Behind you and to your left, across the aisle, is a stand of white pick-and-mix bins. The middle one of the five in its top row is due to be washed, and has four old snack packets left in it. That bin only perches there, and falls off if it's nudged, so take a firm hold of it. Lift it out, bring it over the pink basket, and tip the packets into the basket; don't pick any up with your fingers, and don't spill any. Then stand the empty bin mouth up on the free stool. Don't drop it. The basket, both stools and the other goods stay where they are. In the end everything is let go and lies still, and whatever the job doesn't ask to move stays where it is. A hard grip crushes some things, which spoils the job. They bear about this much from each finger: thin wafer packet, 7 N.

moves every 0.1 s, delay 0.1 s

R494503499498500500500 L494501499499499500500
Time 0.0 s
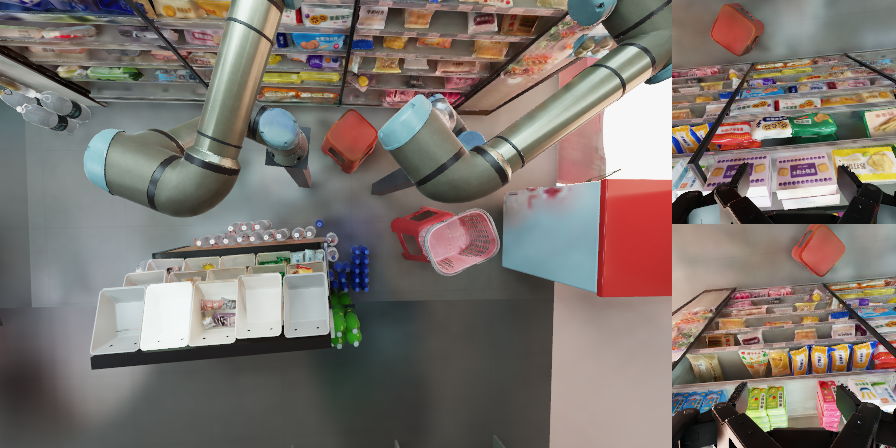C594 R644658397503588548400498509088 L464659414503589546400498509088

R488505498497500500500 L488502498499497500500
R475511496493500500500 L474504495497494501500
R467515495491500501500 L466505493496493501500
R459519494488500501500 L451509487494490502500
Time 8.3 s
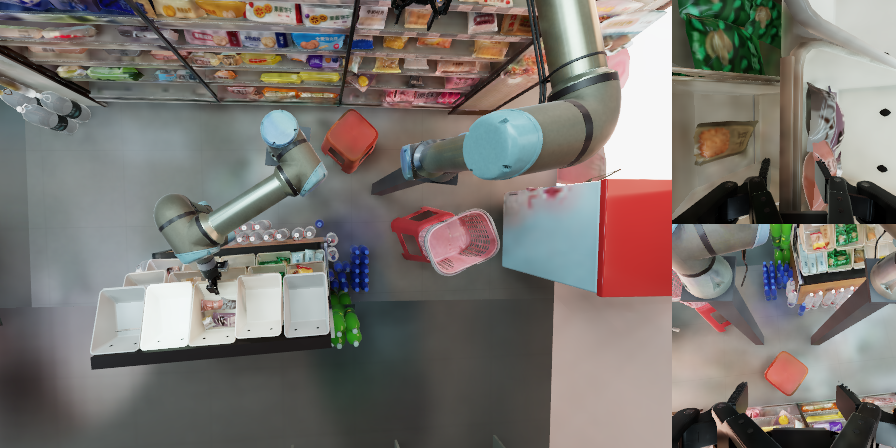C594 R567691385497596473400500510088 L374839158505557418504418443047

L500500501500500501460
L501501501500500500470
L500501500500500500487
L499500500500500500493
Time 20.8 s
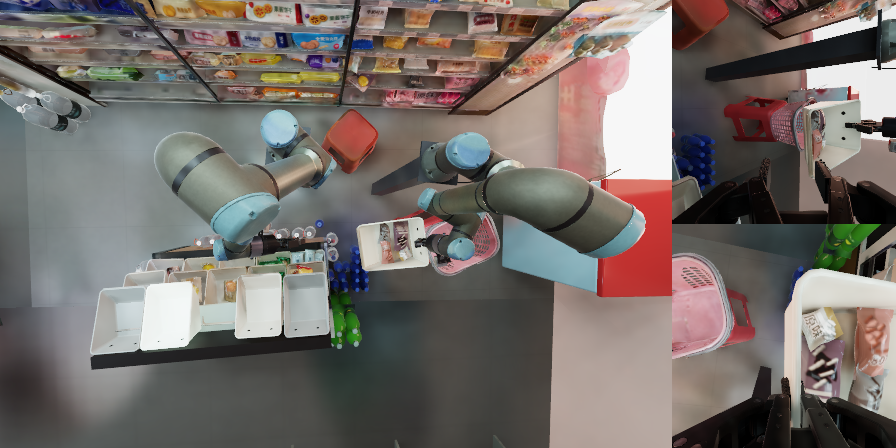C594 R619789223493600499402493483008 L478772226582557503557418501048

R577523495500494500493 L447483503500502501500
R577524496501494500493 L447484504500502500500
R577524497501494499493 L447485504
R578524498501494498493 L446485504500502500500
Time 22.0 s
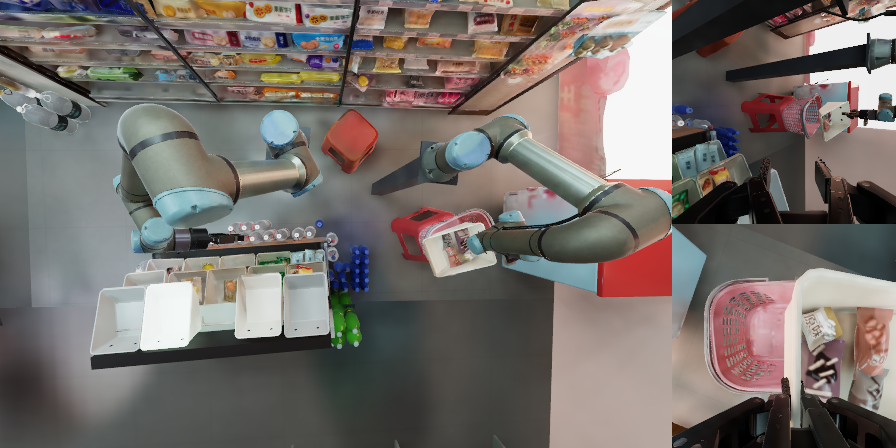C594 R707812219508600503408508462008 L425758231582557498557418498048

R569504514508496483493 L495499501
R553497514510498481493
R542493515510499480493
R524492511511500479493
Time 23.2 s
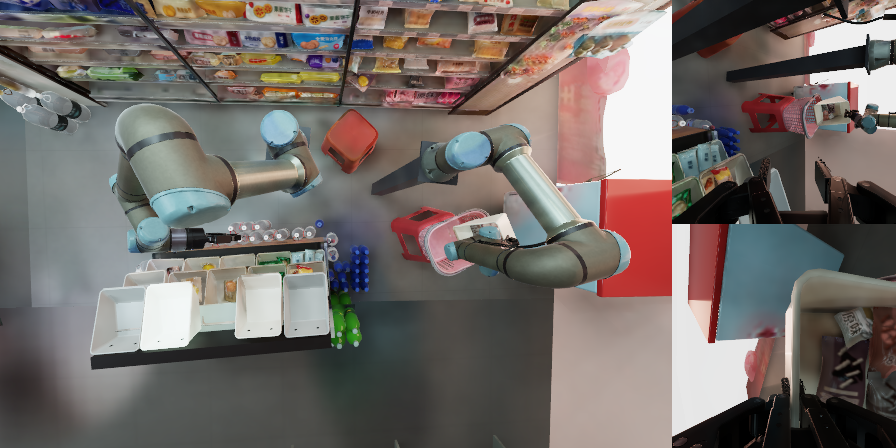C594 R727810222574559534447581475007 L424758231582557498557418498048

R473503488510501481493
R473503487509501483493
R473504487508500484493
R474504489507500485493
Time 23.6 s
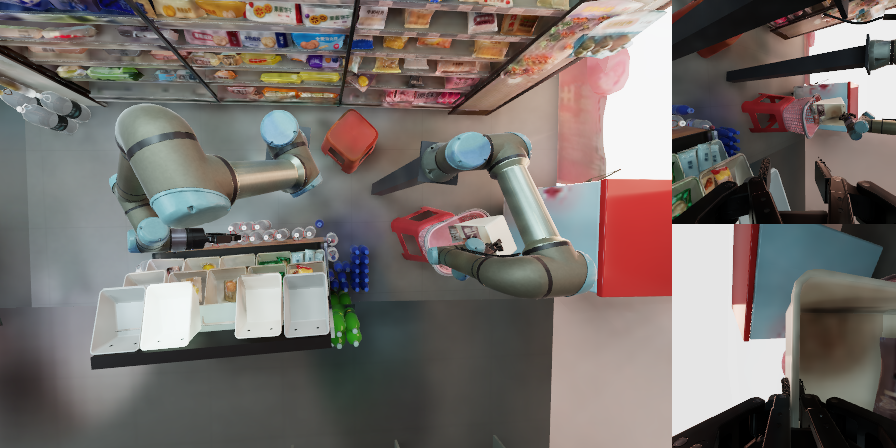C594 R717811218585537538467593485007 L424758231582557498557418498048

R475504490507500486493
R479504491506500489493
R482503492505501491493
R488503496503500494493
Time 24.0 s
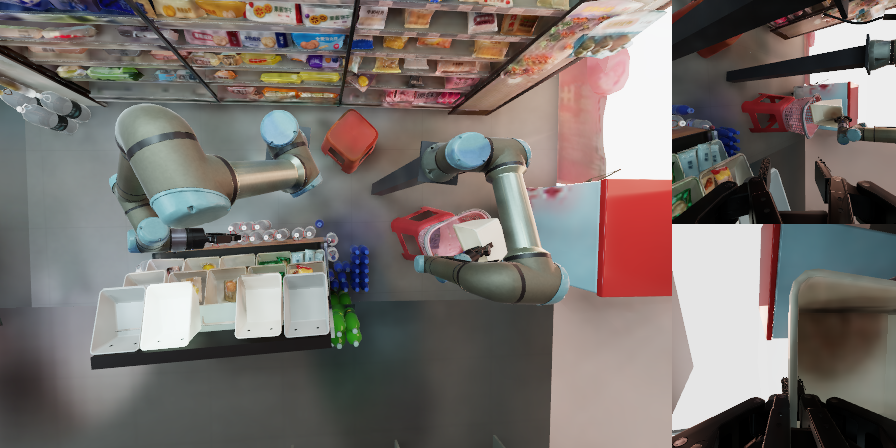C594 R709813214589521541481598491007 L424758231582557498557418498048

R491502498503501495493
R496501500
hold
hold
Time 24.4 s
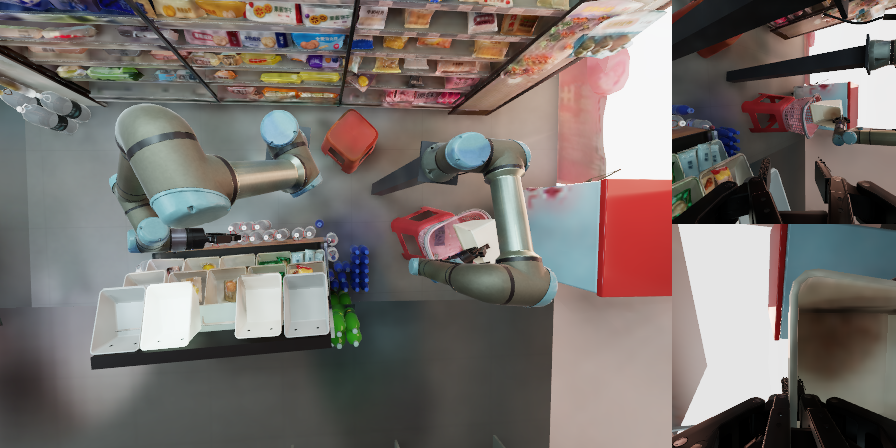C594 R707813213590516540485599493007 L424758231582557498557418498048

hold
R502496502500500502493
R504493503499500503493
R508485504497500506493
R510479504496500507493
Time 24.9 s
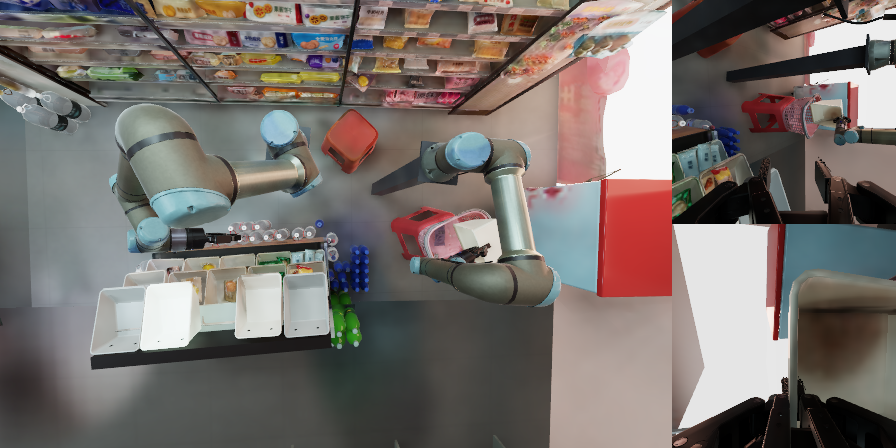C594 R708811214590520540482598492007 L424758231582557498557418498048

R513471506494500511493
R514467508493500513493
R512463510492501518493
R510462511491502520493
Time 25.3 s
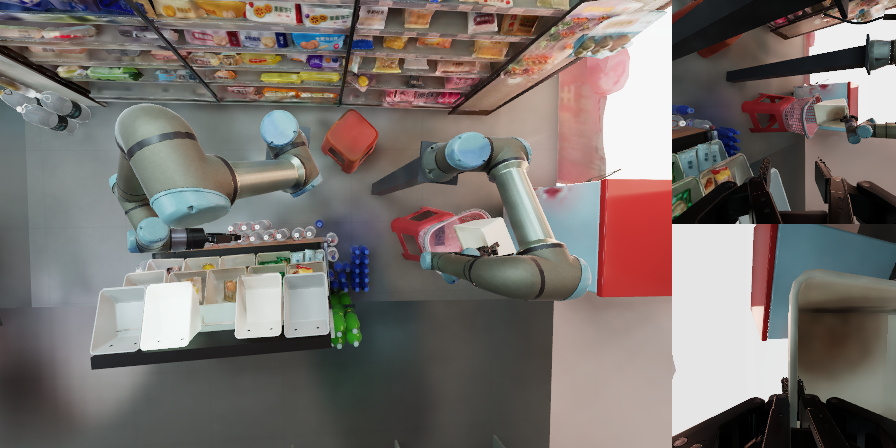C594 R712800217585537538466593485007 L424758231582557498557418498048

R502465510490504524493
R497469508489505525493
R482478504489507528493
R473484500488508529493
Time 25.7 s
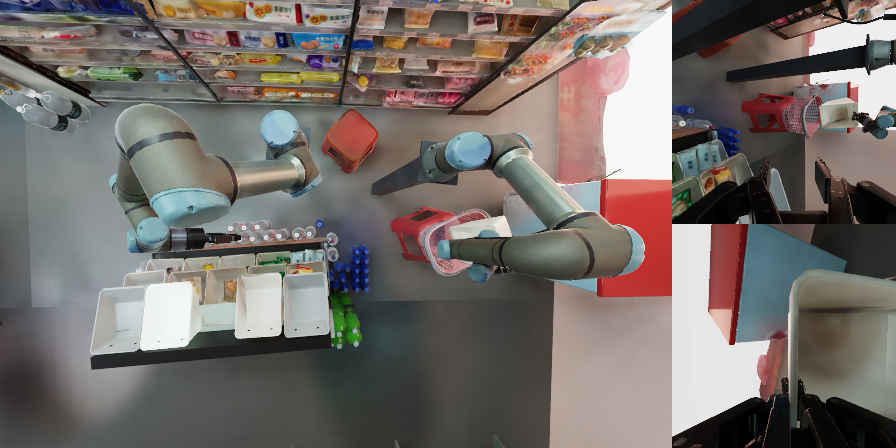C594 R711789220570566526438575477007 L424758231582557498557418498048

R457495495490511529493
R449502490491512528493
R438511486493514526493
R433513482494514525493
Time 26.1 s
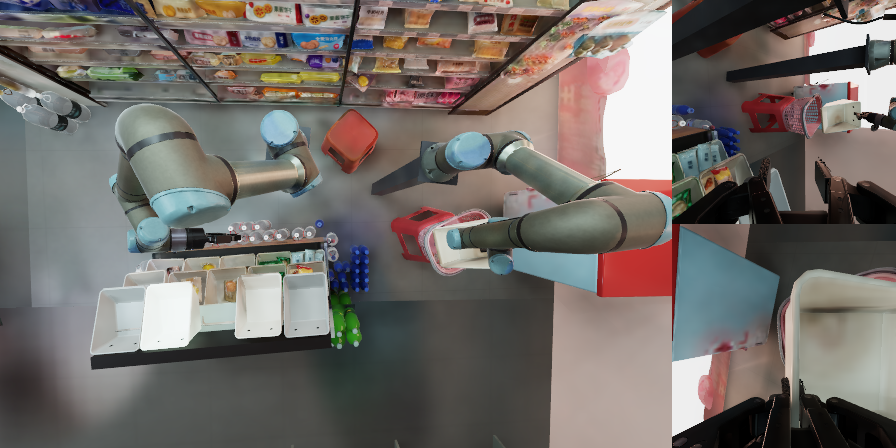C594 R694789218543590510412544482007 L424758231582557498557418498048

R428516481496516522493
R426517480497517520493
R423518481499518517493
R422518483500519516493
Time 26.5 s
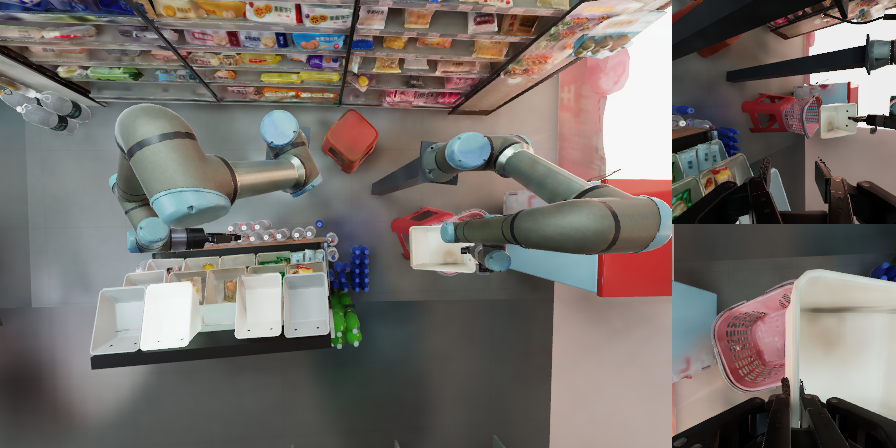C594 R667796212519598500402519501007 L424758231582557498557418498048

R421517487501520514493
R421516489501521513493
R420514493502522510493
R420512495502523508493
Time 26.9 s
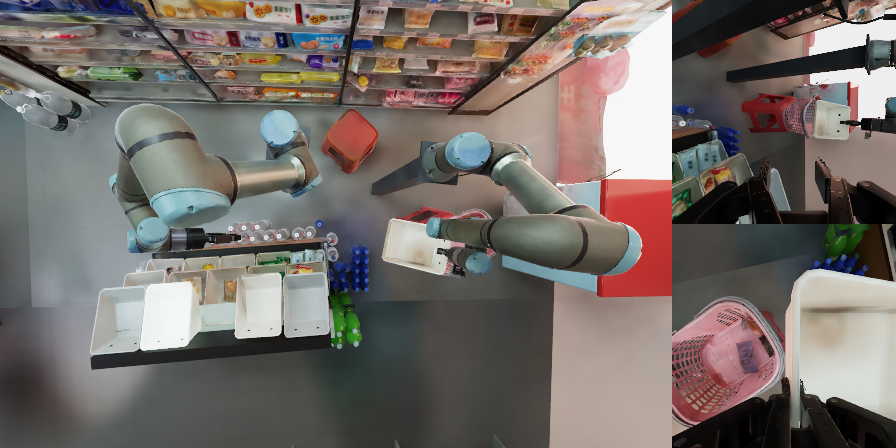C594 R638802208503600500404503527007 L424758231582557498557418498048

R420511501502524506493
R421510504502525506493
R422508510502525505493
R423507514502526504493
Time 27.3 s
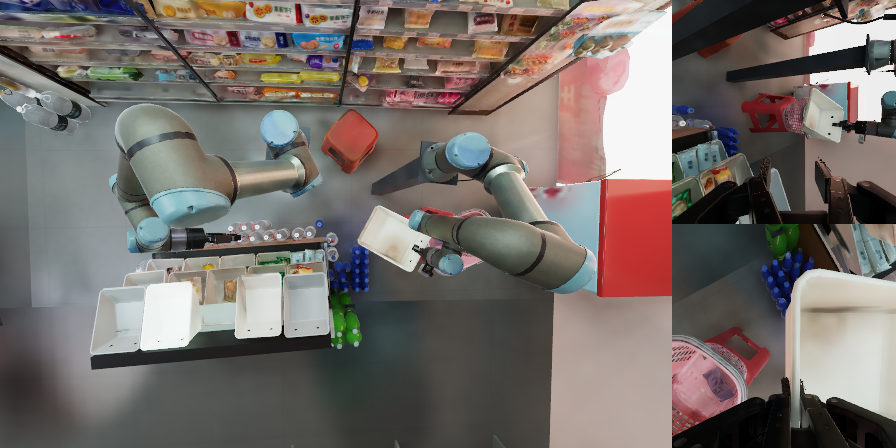C594 R609805210496600503417495555007 L424758231582557498557418498048

R425506520502526502493
R427506524502526502493
R429505530501526501493
R431506535501526502493
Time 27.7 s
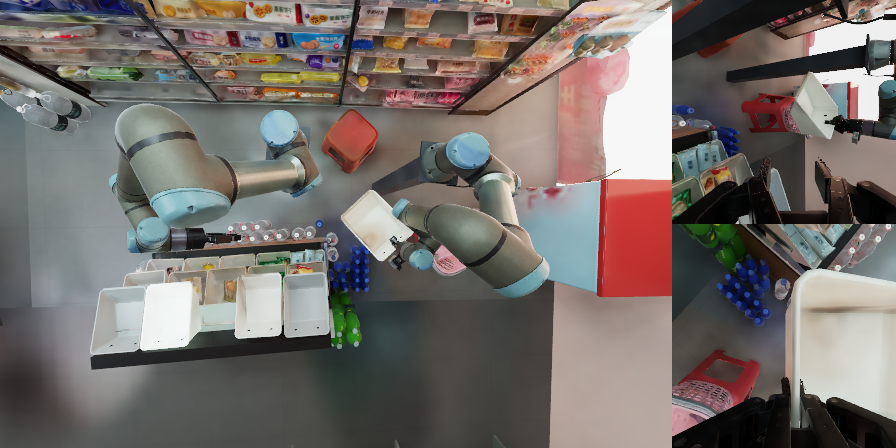C594 R582808219496600507439492579007 L424758231582557498557418498048

R435505542501526501493
R439506547501526501493
R444506553501526501493
R448507557501526501493
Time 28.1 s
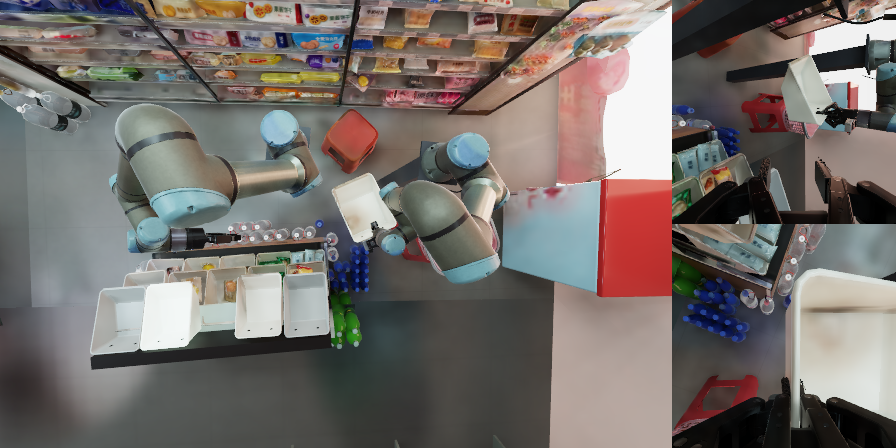C594 R560810236497600509469491595007 L424758231582557498557418498048

R454508563501524500493
R457508566500524500493
R465510570500523500493
R469511572500522501493
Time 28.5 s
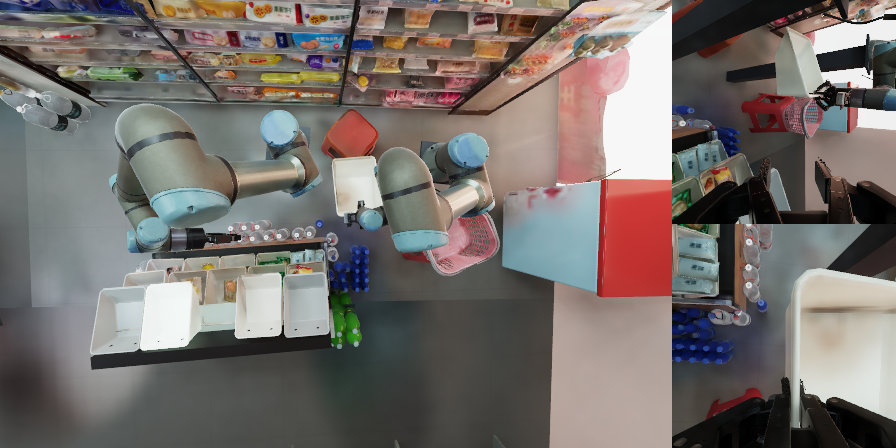C594 R544813260500600509500491600007 L424758231582557498557418498048

R476514575500521500493
R479516577501520500493
R486519578501519500493
R488520579501518500493
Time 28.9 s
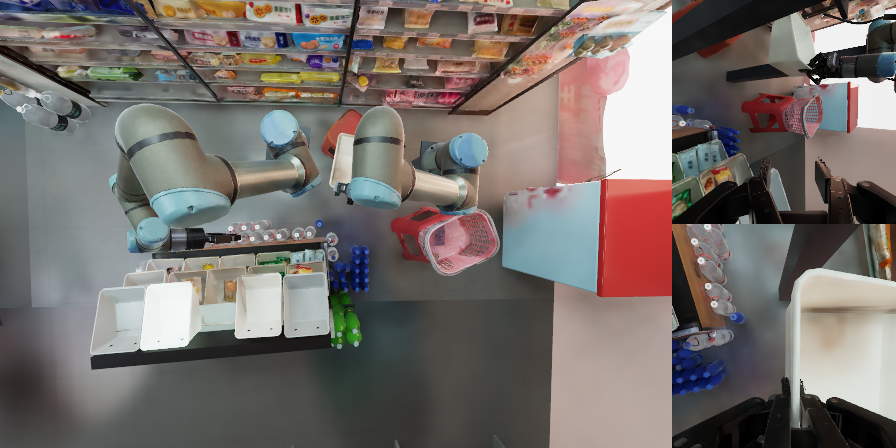C594 R537819288503600509525490596007 L424758231582557498557418498048

R495523580500517500493
R498525580500516500493
R505530578500514501493
R507533576500514501493
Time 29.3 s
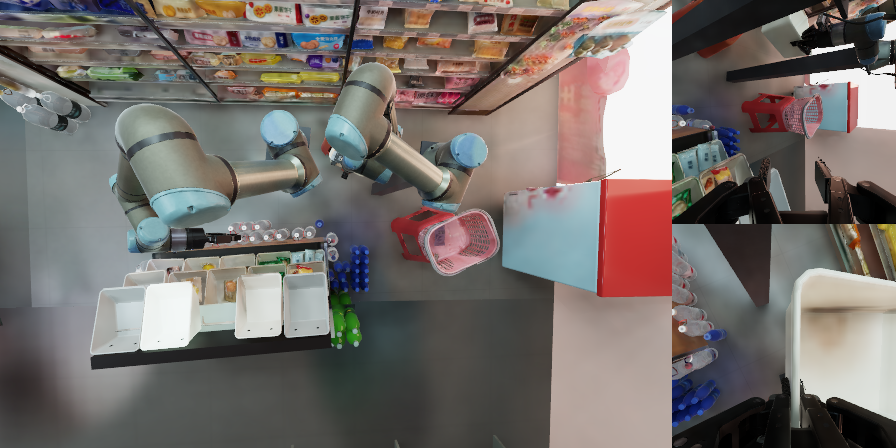C594 R537828317505600508544490589007 L424758231582557498557418498048

R513539574500512500493
R515542572501512500493
R520548567501510500493
R522552564501509500493
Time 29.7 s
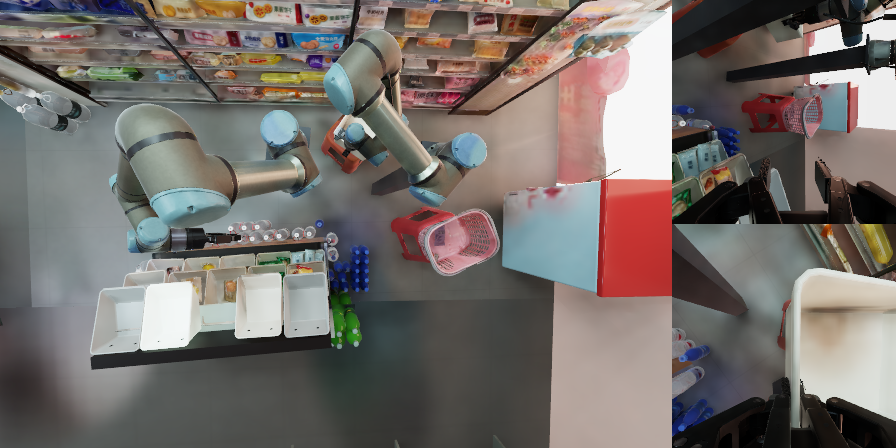C594 R542843343505600508558490581007 L424758231582557498557418498048

R525558557500507500493
R526561554500507500493
R526561544500506500493
R525558538501504500493
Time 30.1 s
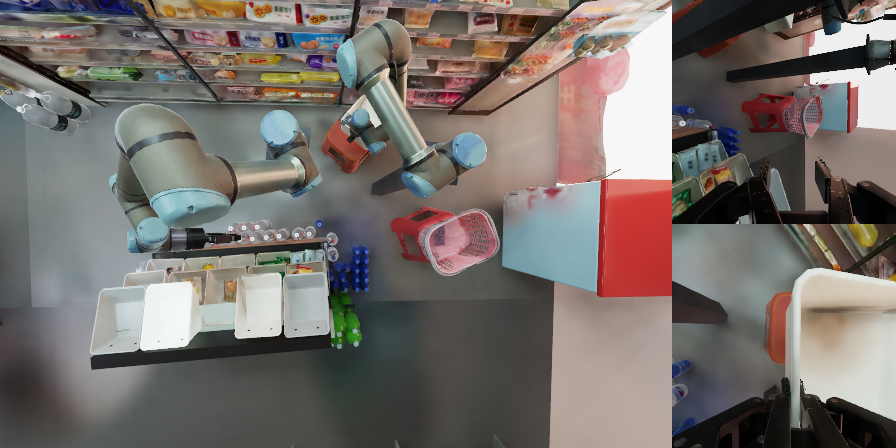C594 R552865363506600507565491576007 L424758231582557498557418498048

R521550526
R517543521500502500493
R511529513
R508521509
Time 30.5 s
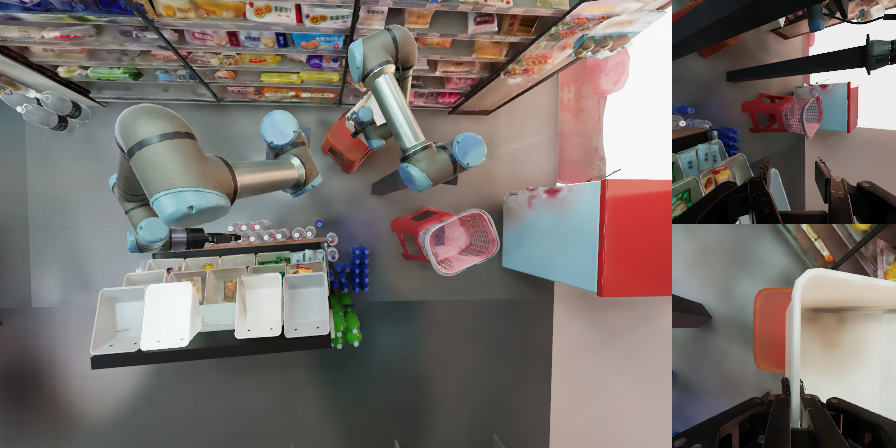C594 R559882371506600507567491574007 L424758231582557498557418498048

R504509504
R502504502
hold
hold
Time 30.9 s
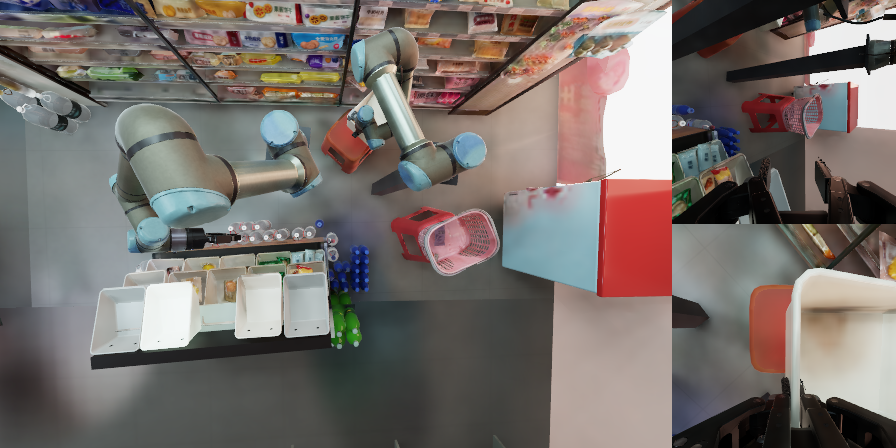C594 R560884371506600507567491574007 L424758231582557498557418498048

R498505502
R495510502
R489523501
R484531500499500500493
R479545501498500501493
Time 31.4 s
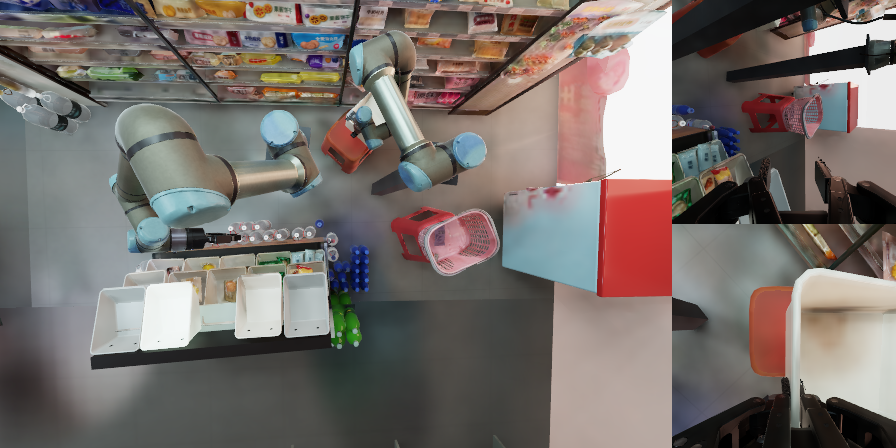C594 R556891372506600507567491574007 L424758231582557498557418498048

R477552501
R477560501498500501493
R479561500
R484562500
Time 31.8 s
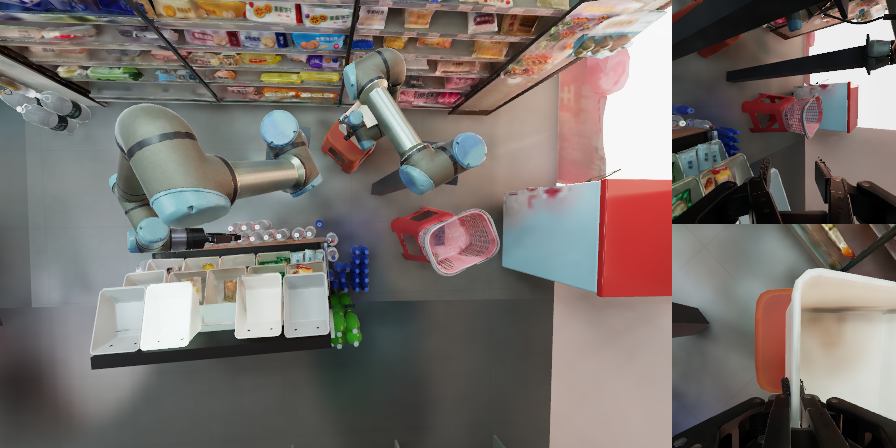C594 R548911373505600504567493574007 L424758231582557498557418498048

R487560500
R493551499
R496543499
R499530498
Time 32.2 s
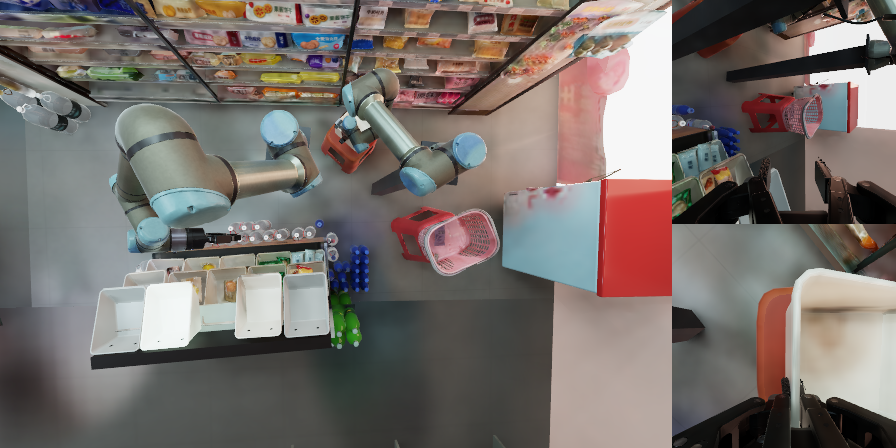C594 R545931373505600504567493574007 L424758231582557498557418498048

R499522499
R500514499
R500512499
R500507499
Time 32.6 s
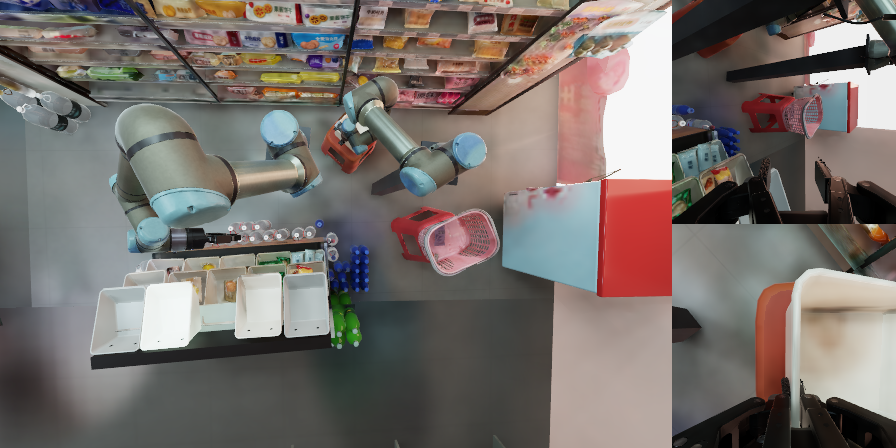C594 R545937373505600504567493574007 L424758231582557498557418498048

R500503500
hold
hold
R500500500499500500540
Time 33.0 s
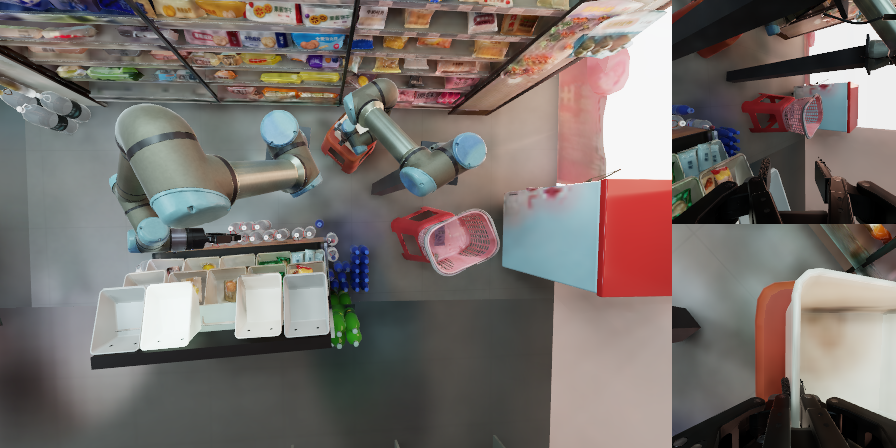C594 R545938373505600504567493574007 L424758231582557498557418498048

R500500500499500500540
R499500500499501500540
R499499501500501500528
R499499501500500500515
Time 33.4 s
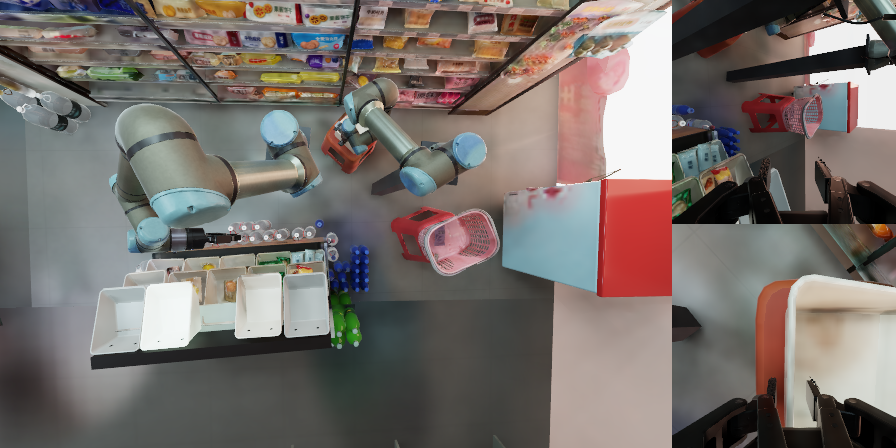C594 R545938373505600503568494573045 L424758231582557498557418498048

hold
hold
hold
hold
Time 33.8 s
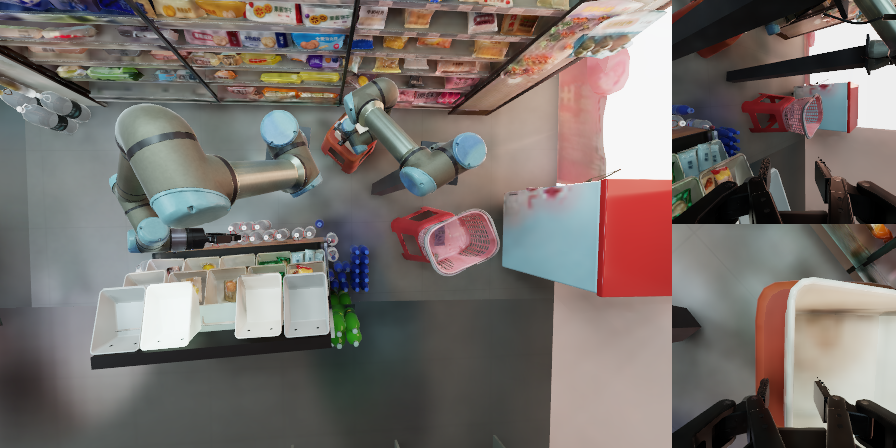C594 R545938373505600503567494574048 L424758231582557498557418498048

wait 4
R500495499
R500489499
R498476499
R498467500
R497455499
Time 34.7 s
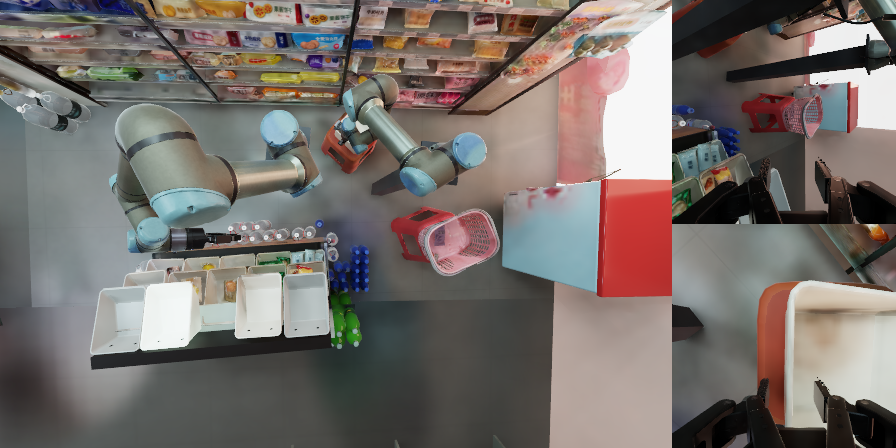C594 R544931373505600503567494574048 L424758231582557498557418498048

R497450500
R497451499
R497457500
R498470500
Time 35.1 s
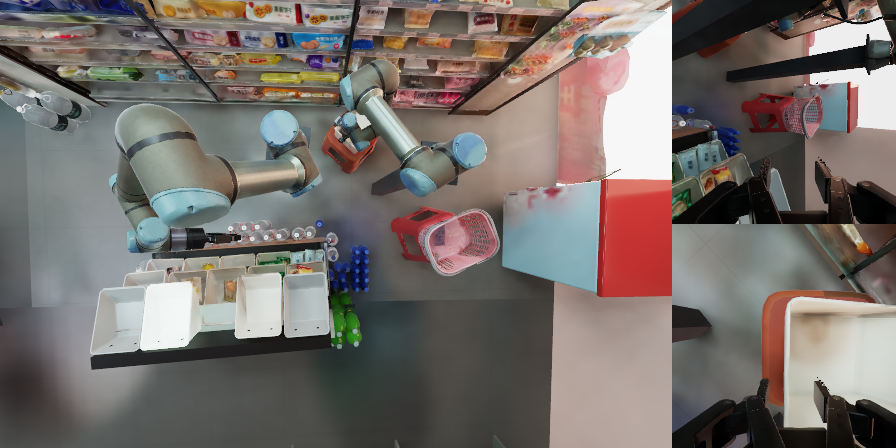C594 R544913372505600503567494574048 L424758231582557498557418498048

R498478500
R499490500
R499495500
hold
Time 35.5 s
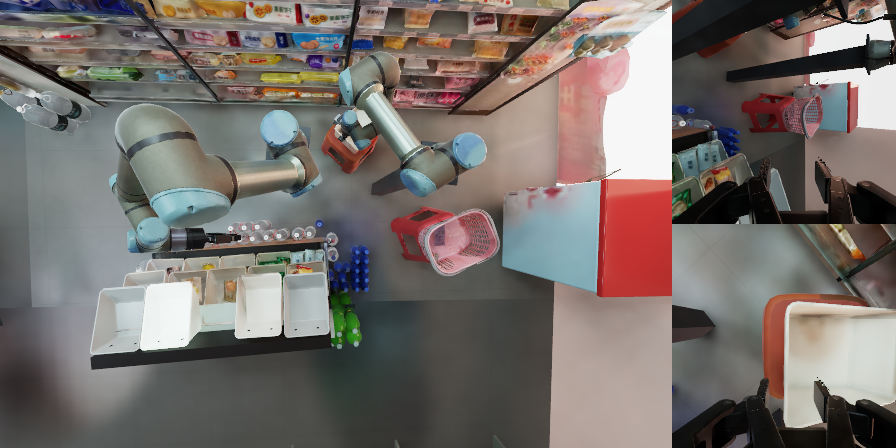C594 R543908372505600503567494574048 L424758231582557498557418498048

hold
hold
hold
hold
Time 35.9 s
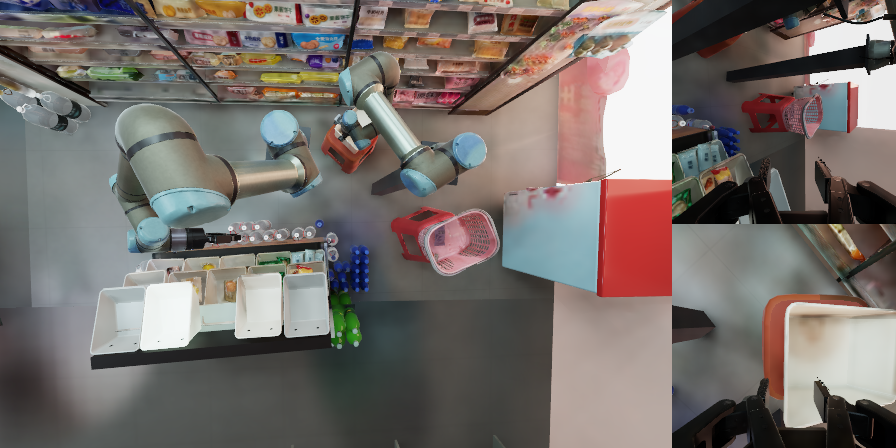C594 R543908372505600503567494574048 L424758231582557498557418498048

hold
hold
hold
hold
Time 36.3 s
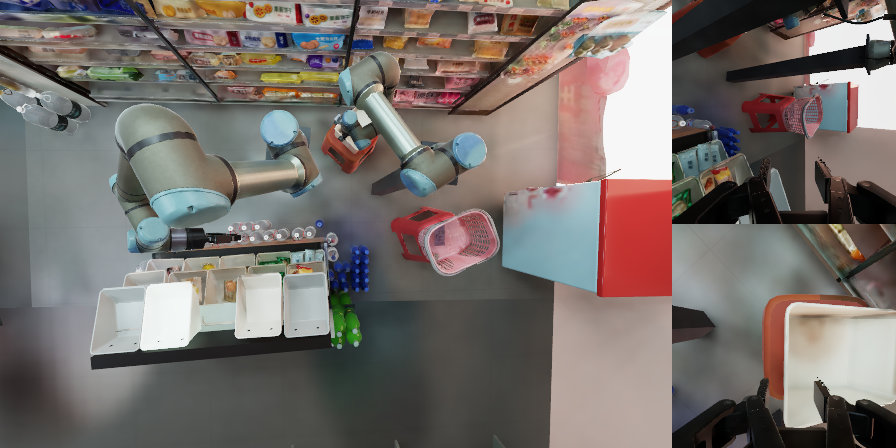C594 R543908372505600503567494574048 L424758231582557498557418498048

hold
hold
hold
hold
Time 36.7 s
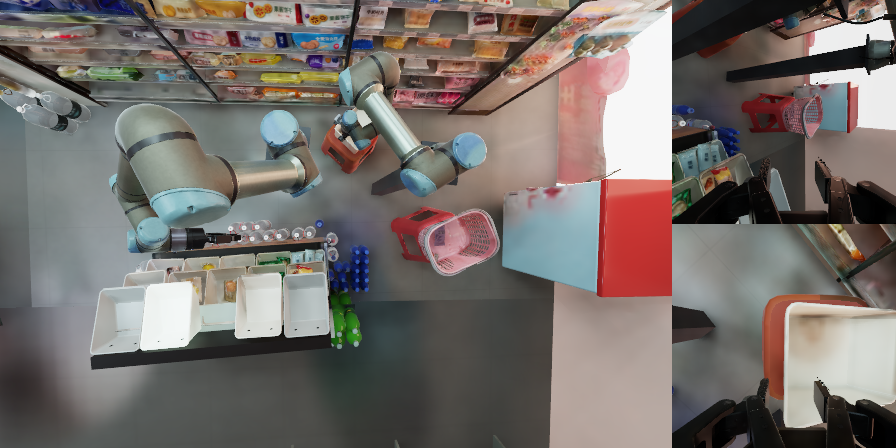C594 R543908372505600503567494574048 L424758231582557498557418498048

done
